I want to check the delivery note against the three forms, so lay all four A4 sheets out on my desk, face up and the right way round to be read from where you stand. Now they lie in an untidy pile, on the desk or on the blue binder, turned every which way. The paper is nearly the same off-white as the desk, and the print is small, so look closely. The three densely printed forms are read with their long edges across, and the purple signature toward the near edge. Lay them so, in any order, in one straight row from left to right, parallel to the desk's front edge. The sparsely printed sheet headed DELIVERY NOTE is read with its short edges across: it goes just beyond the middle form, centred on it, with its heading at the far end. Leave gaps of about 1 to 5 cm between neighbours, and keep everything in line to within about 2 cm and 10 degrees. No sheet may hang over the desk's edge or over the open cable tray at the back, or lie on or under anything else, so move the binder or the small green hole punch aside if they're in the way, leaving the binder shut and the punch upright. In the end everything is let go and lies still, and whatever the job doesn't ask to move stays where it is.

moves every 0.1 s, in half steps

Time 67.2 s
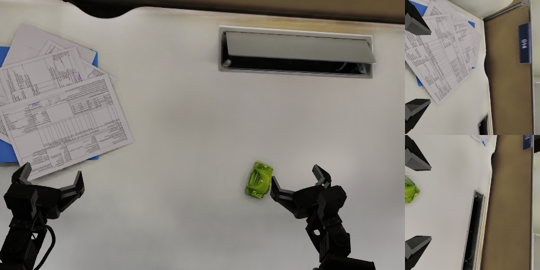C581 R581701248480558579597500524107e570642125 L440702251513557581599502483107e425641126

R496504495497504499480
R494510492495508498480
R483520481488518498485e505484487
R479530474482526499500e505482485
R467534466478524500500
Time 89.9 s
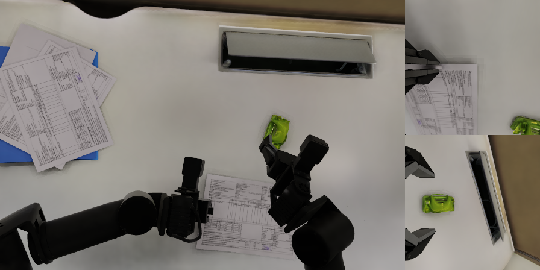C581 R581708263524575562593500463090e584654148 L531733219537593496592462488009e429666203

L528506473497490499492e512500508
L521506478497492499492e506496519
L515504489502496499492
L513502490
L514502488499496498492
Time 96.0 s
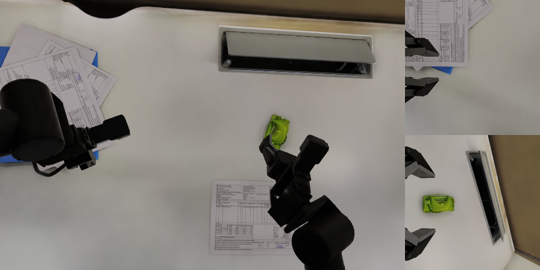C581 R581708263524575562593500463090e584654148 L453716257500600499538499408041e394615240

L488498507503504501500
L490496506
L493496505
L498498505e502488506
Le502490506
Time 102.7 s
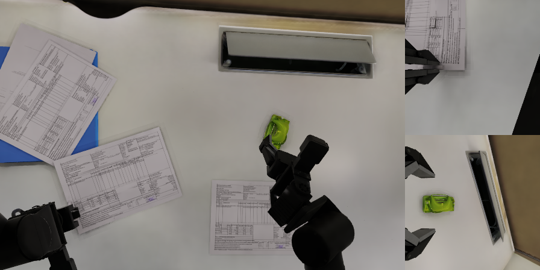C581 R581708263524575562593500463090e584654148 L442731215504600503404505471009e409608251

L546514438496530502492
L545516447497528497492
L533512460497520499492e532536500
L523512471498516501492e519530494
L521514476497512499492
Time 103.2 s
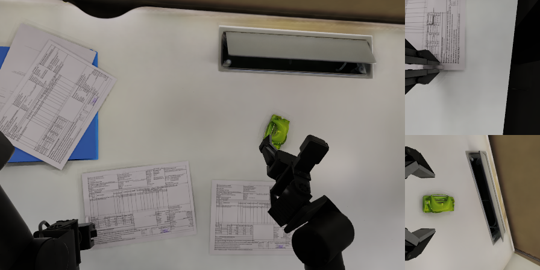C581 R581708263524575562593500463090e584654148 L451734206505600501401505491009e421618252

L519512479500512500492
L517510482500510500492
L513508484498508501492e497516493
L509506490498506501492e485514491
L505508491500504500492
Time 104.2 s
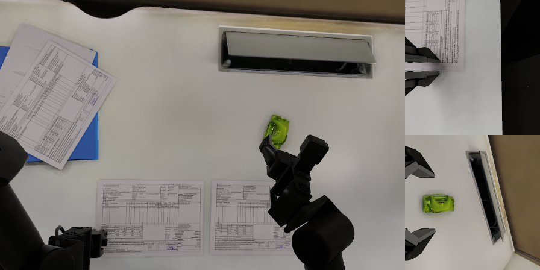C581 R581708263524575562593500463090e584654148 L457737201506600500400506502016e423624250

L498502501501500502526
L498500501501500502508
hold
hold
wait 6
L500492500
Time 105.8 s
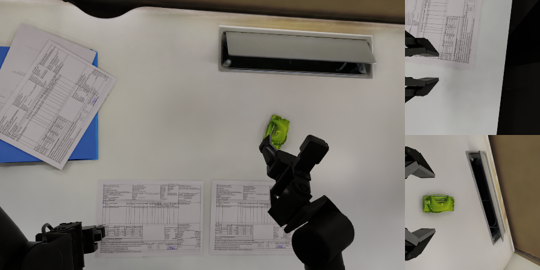C581 R581708263524575562593500463090e584654148 L454729205505600500401505489041e413617250

L476460562503460501500
L478460561502460499500
L476460564504460498500
L475460564504460498500
L476460564502460499500
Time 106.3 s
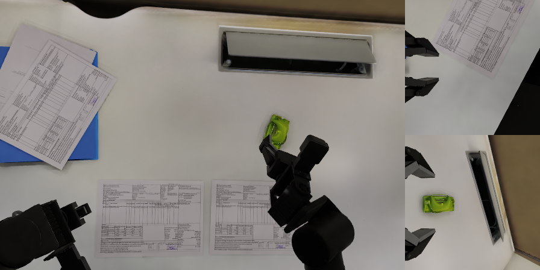C581 R581708263524575562593500463090e584654148 L446718219503600501412503452041e392603241

L476460564503460501500
L476462564504462500500
L476464562504462498500
L474478563502460499500
L475490564502460499500
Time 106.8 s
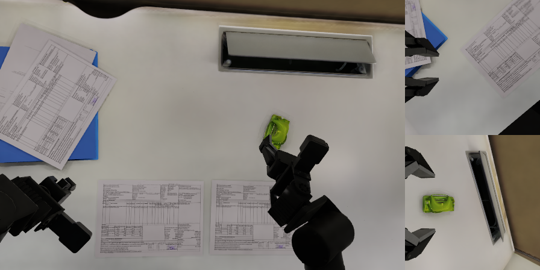C581 R581708263524575562593500463090e584654148 L440711233502600502434503425041e380597229

L474496563503460501500
L472498559503460501500
L472500557502462499500
L472500557502460499500
L472500557502460499500
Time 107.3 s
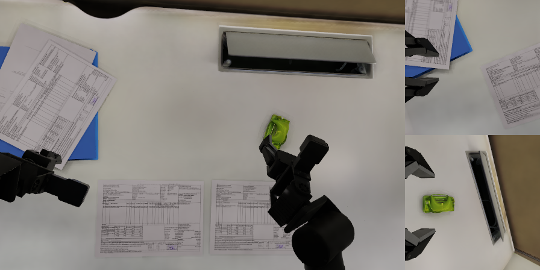C581 R581708263524575562593500463090e584654148 L434711246501600502461502408041e376599224

L473500556500462500500
L469502556501460502500
L470500558503462501500
L471500555500462500500
L471500555500460500500
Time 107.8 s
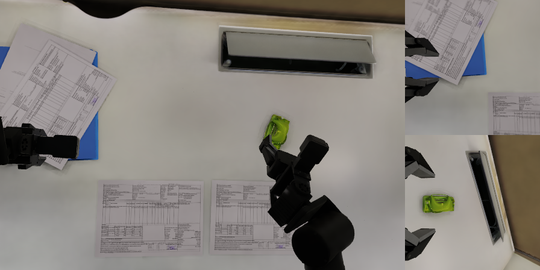C581 R581708263524575562593500463090e584654148 L426710260500600501499501400041e377601224

L472500557503462501500
L473502556503462501500
L472502557500462500500
L472500557500462500500
L472500557501462502500
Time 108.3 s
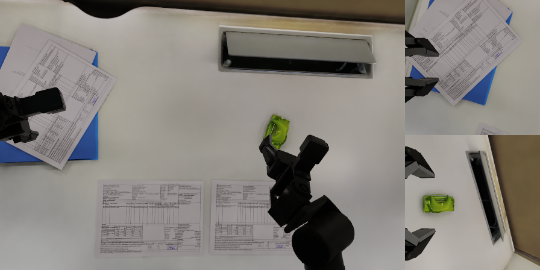C581 R581708263524575562593500463090e584654148 L419710274500600501534501406041e379604227

L473502554500462500500
L473502554500462500500
L469500556501462502500
L471500555500462500500
L473500554500462500500
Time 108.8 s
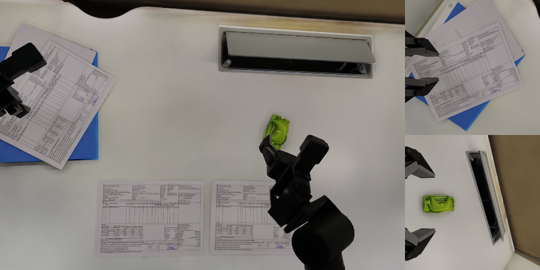C581 R581708263524575562593500463090e584654148 L412710288500600500565500424041e384607232

L472502553501464502500
L478502546500468500500
L481502534500476500500
L485500526501480502500
L488500522500482500500
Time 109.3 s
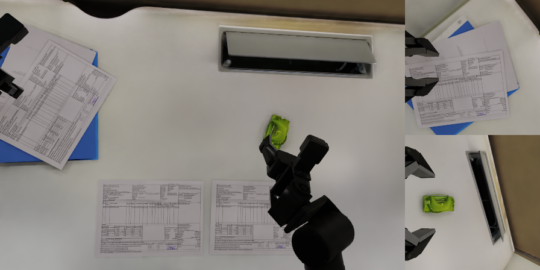C581 R581708263524575562593500463090e584654148 L408710297500600500581500441041e390610237

L489500522500486500500
L490502517500488500500
L493502514500490500500
L491500510500492500500
L493500509500492500500
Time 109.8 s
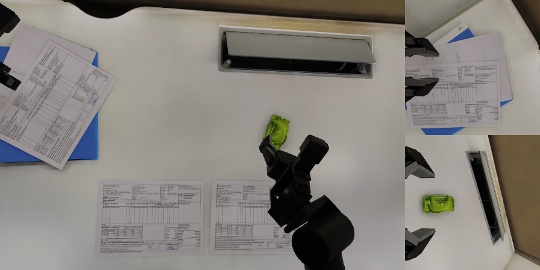C581 R581708263524575562593500463090e584654148 L406711301500600500586499449041e393611240

L491500510500492500500
L492500512501492502500e511494511
L496500506e507492508
L494498507
L495498504
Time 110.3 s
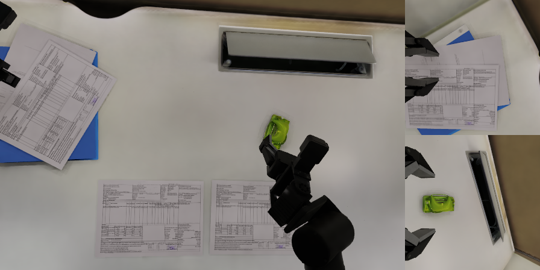C581 R581708263524575562593500463090e584654148 L405711302500600499588500453041e394610241

L494498502
L494498502
L496498502
L496498502
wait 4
L498510501
L498520501
L505546496
L507566495
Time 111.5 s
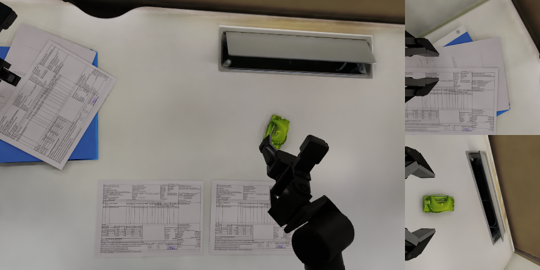C581 R581708263524575562593500463090e584654148 L404714304500600501588501453041e396612242

L504572490
L504564490
L505546491
L506534493
L506530498
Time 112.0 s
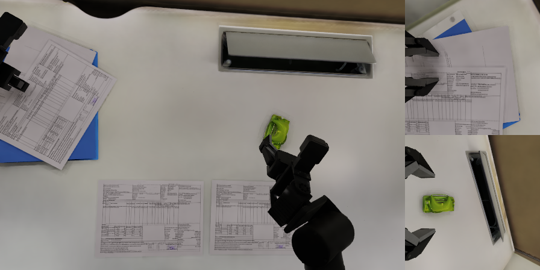C581 R581708263524575562593500463090e584654148 L404727303500600500588501453041e401619243

L505520496497500499460
L507510495497500499460
L506504498500502500472
L506504498500502500492
L503502497500500500492
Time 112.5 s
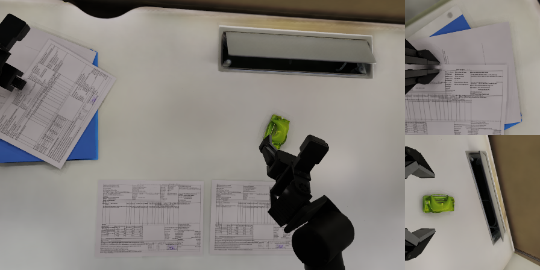C581 R581708263524575562593500463090e584654148 L405729303500600500588500453009e403621243

L500502496500500500492
L501490497
L502480499
L502468504
L502462506
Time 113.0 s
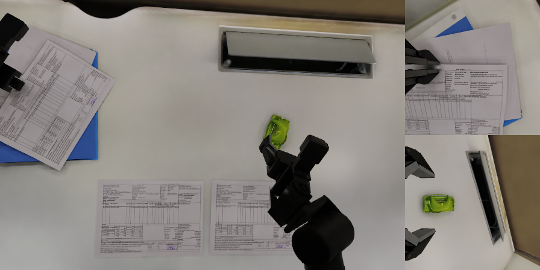C581 R581708263524575562593500463090e584654148 L405726302500600499588500453009e401619243

L500474506
L500488506
L501496502
L501496502
L502496504
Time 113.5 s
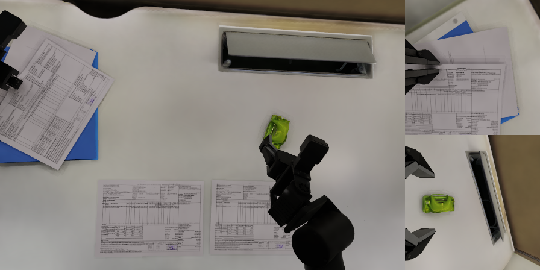C581 R581708263524575562593500463090e584654148 L405724302500600500588500453009e399617242

L502498504
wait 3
L502500499500506500492
L502500499500510500492
L505502496500522500492
L504502494500532500492
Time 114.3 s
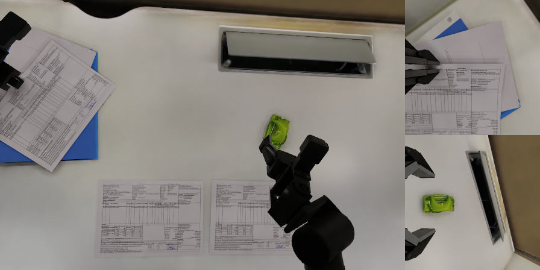C581 R581708263524575562593500463090e584654148 L406723303500600500584500445009e399616242

L508502493498536501492
L508502493498538501492
L511502491500538500492
L509504490500538500492
L511504489498538501492
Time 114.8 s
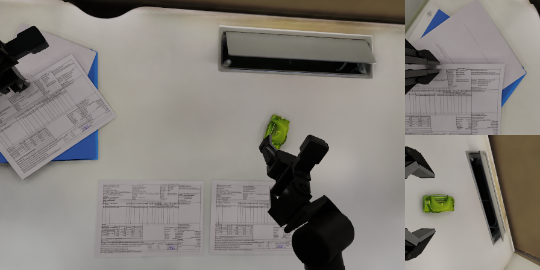C581 R581708263524575562593500463090e584654148 L409724302500600501559500420009e396613241

L511504489498538501492
L513502488498538501492
L509502485498536501492
L510502483500538500492
L508502477500538500492
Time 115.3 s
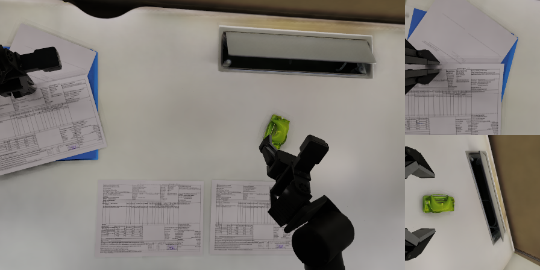C581 R581708263524575562593500463090e584654148 L413724300500600501527501404009e394611241

L504502462498536501492
L501502450498534501492
L498502436498526501492
L495500429498516501492
L494500427498510501492
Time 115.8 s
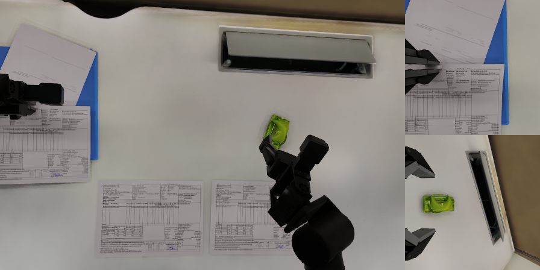C581 R581708263524575562593500463090e584654148 L414725285500600500500500400009e386606235

L494500427
L496500426500502500492
L496500426
L496500426497502499492
L498500427
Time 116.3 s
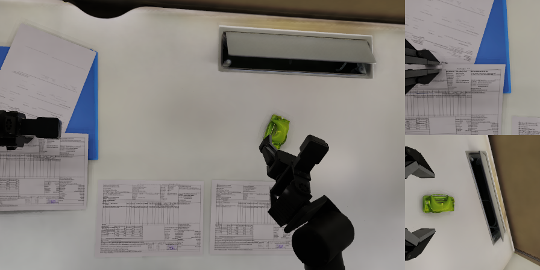C581 R581708263524575562593500463090e584654148 L413725267500600500498500400009e379604226

L498502427
L500502426
L498510427
L498516427
L499528429
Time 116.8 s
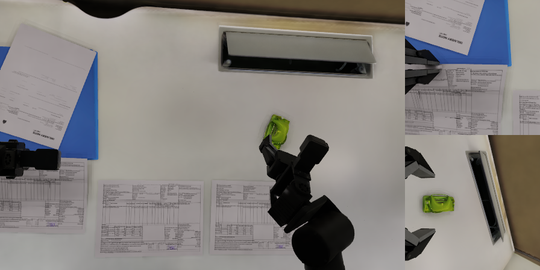C581 R581708263524575562593500463090e584654148 L413727251500600501498501400009e374605218

L499534440
L500528452
L499524461
L500524468
L499522472
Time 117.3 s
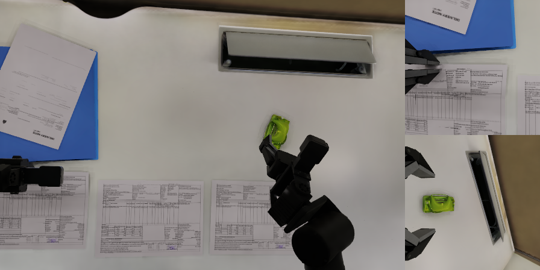C581 R581708263524575562593500463090e584654148 L413733243500600501498501400009e374608217

L501518476
L501516480
L501514482
L500512485
L500512485
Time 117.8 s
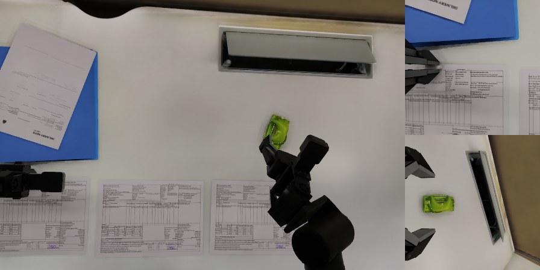C581 R581708263524575562593500463090e584654148 L413736239500600500498500400009e374609217

L500512485
L501510487
L503506490498500501534
L503504490498500501534
L502502495500500500525
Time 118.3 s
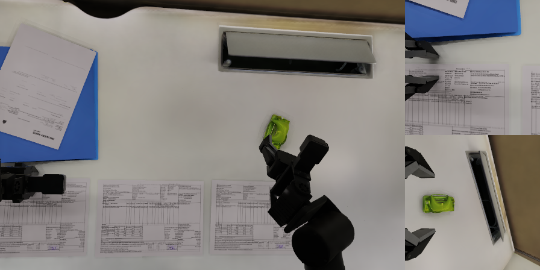C581 R581708263524575562593500463090e584654148 L413737238499600500498500400037e375610218

L502502495499500498508
L500502496
L497502497e503496507
Le503496507
L502498504
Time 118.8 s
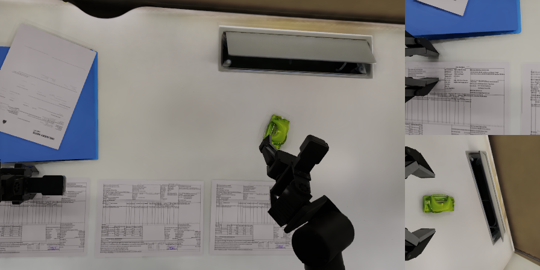C581 R581708263524575562593500463090e584654148 L413737237500600500498500400041e375610218

hold
hold
hold
hold
hold
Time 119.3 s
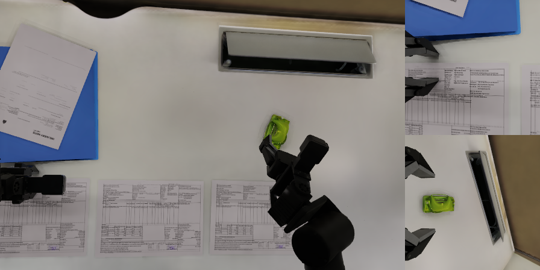C581 R581708263524575562593500463090e584654148 L413737238500600500498500400041e375609218

hold
L500492500
L500482500
L500462506501496502500
L501448513501492502500
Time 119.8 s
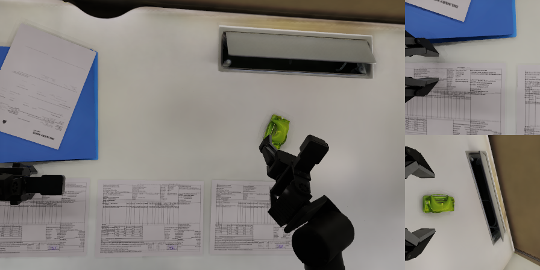C581 R581708263524575562593500463090e584654148 L414733237499600499499499400041e374608217

L512448534502482499500
L519452551502472499500
L523458562504470498500
L526462563504470498500
L526466563503468501500
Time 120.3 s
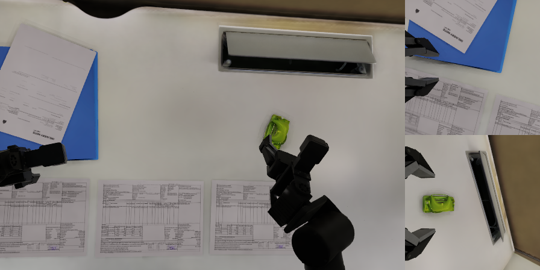C581 R581708263524575562593500463090e584654148 L419721249500600499526499403041e375605219

L525466561503468501500
L527476565503468501500
L527486565500464500500
L529494566500464500500
L527500567503464501500
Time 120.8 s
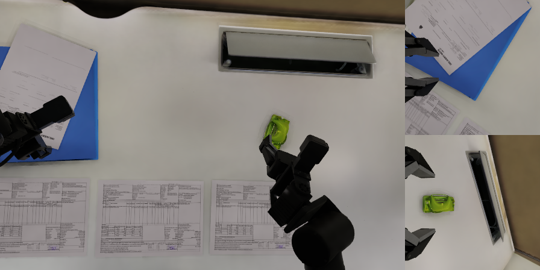C581 R581708263524575562593500463090e584654148 L426716265500600500556500417041e382607229

L528502564500464500500
L526502563500462500500
L527502565501462502500
L528504562500462500500
L527502560500466500500
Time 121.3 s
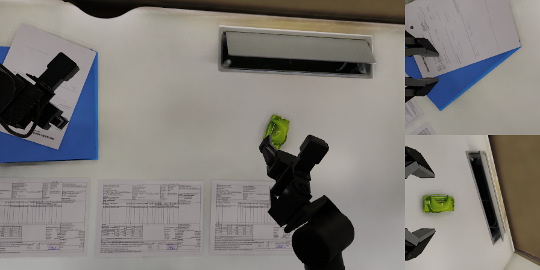C581 R581708263524575562593500463090e584654148 L433716279500600499579500439041e391611238

L522502554500470500500
L519502540500478500500
L512504530500482500500
L512504525500482500500
L509502522500484500500
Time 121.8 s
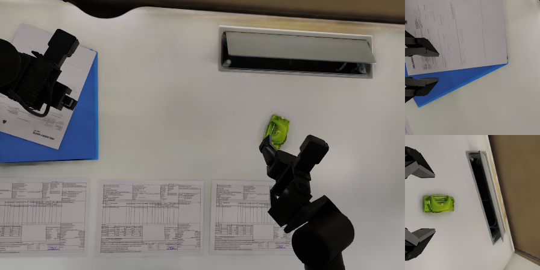C581 R581708263524575562593500463090e584654148 L437716290500600499591500458041e398614243

L508502519500488500500
L506502515500492500500
L506502510500494500500
L506502510500492500500
L505502511500492500500
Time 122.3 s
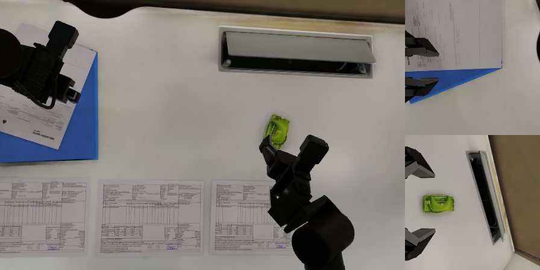C581 R581708263524575562593500463090e584654148 L439716294500600500594500465041e401615245

L505502511500492500500
L504502509
L502502504
hold
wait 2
L499510498
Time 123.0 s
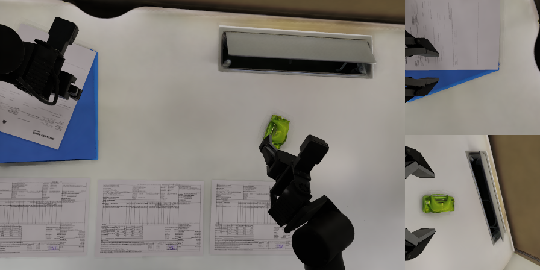C581 R581708263524575562593500463090e584654148 L440716295500600500595500468041e403616245

L501520497
L501542497
L501560497
L500568494
L500562494
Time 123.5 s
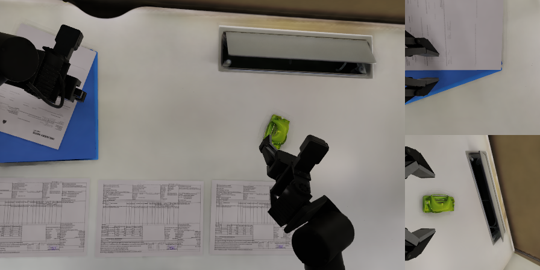C581 R581708263524575562593500463090e584654148 L440728296500600500595500468041e408620246

L500542494
L500528494
L499524498
L498518496500498500460
L498508496500498500460
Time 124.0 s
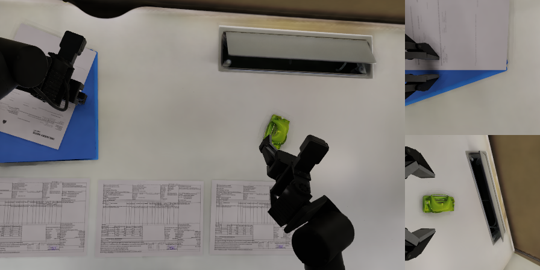C581 R581708263524575562593500463090e584654148 L440734295500600500595500469028e411624246

L498502496498500501472
L497502497498500501492
L498500501500500500492
L498500501500500500492
L497488499
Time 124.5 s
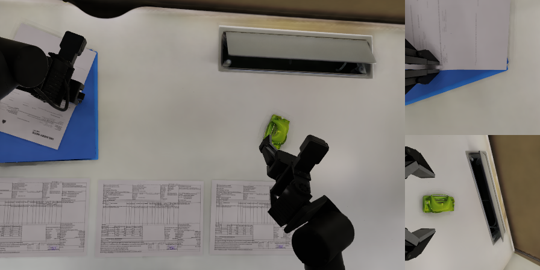C581 R581708263524575562593500463090e584654148 L440734295500600499595500469009e411624246

L497476499
L499464503
L500458506
L499474507
L499490507
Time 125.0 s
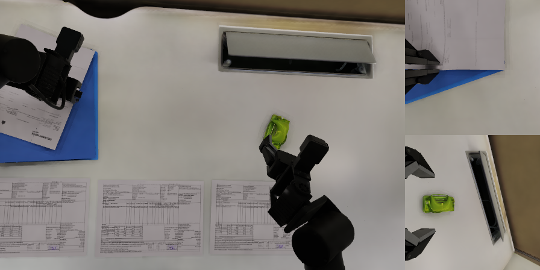C581 R581708263524575562593500463090e584654148 L440728295500600499595500469009e408621246

hold
hold
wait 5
L500500500500506500492
L502500499500512500492
L509500496501524502492
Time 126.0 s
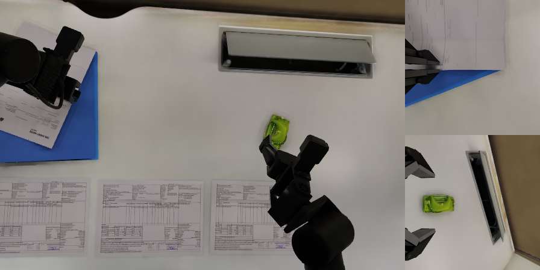C581 R581708263524575562593500463090e584654148 L439727295500600500593500463009e408620246

L515500494501534502492
L519500492500538500492
L515500494500540500492
L515500494501540502492
L515498494501540502492
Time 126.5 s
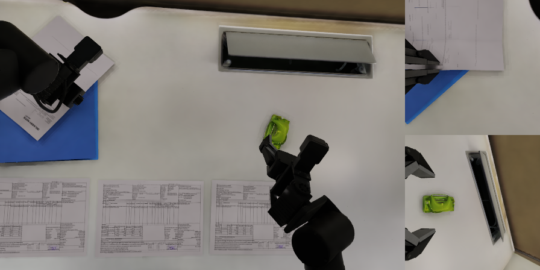C581 R581708263524575562593500463090e584654148 L442728294499600500575501434009e409617248

L514498492501540502492
L512500493501540502492
L514500492500540500492
L512500493503540501492
L512500493503540501492
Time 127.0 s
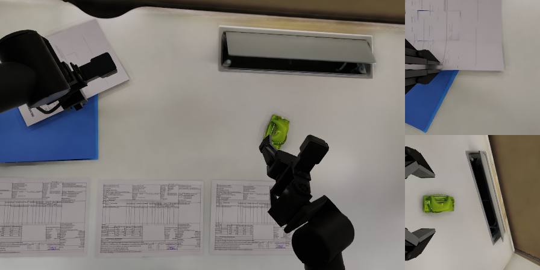C581 R581708263524575562593500463090e584654148 L444727293499600502549503413009e410613250

L511502491500540500492
L511502491501540502492
L511502491501540502492
L513500490500540500492
L511500491503540501492
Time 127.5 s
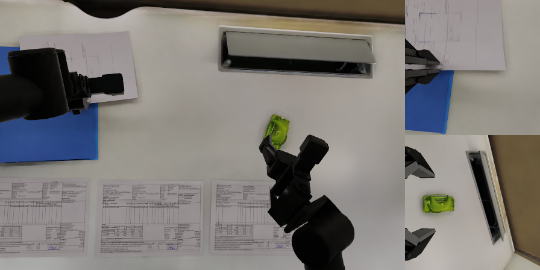C581 R581708263524575562593500463090e584654148 L447728291499600504511504401009e410609251

L514502492503540501492
L515504489500540500492
L515504489500540500492
L515502489503540501492
L517502489502540499492
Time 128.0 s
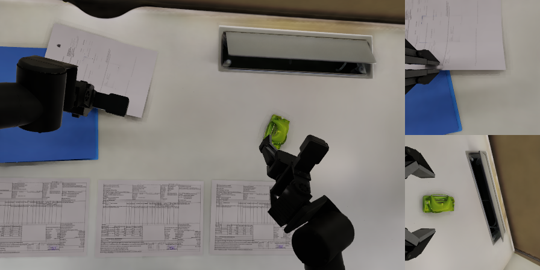C581 R581708263524575562593500463090e584654148 L450728290501600506478506403009e411606252

L517502489500538500492
L515504489501538502492
L520504490502540499492
L521504487502540499492
L519504488500540500492
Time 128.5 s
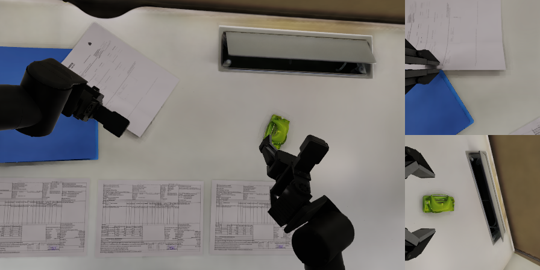C581 R581708263524575562593500463090e584654148 L455729288505600507442508419009e414603253

L521504487500540500492
L518504491502538499492
L521504489501538497492
L520504490502540499492
L520504490502540499492
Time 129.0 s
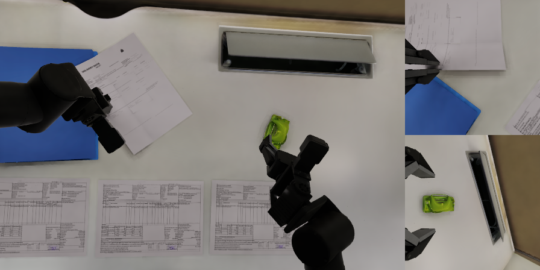C581 R581708263524575562593500463090e584654148 L461729285509599506417510445009e418602255

L521504489501538497492
L520508492501538497492
L520510490502540499492
L521516489500540500492
L521520487499536498492
